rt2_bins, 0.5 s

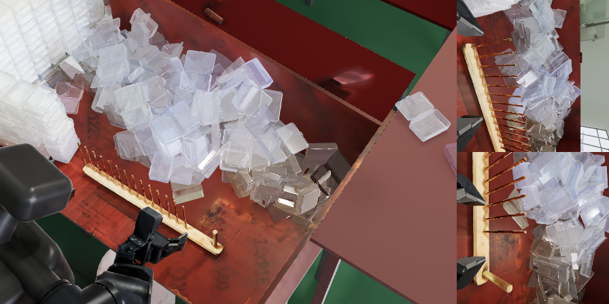R 344 -64 98, 84 13 -53, 16 -99 0, 75. L 248 233 152, 94 -14 -31, -15 -99 -1, 107. Camera -42 -631 1457, 41 38 -83, 69 -73 0

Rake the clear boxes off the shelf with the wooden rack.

0 138 139 115 128 127 128 80 128 128 128 128 128 128 0
